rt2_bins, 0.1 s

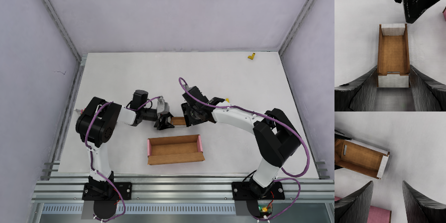R 297 -54 50, 45 23 -87, 31 -95 -9, 44. L 312 33 18, -1 -95 -31, -100 1 0, 45. Camera -167 21 946, 50 4 -87, 0 -100 -4

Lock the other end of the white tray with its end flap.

0 128 127 128 134 120 143 109 128 128 128 128 128 128 153
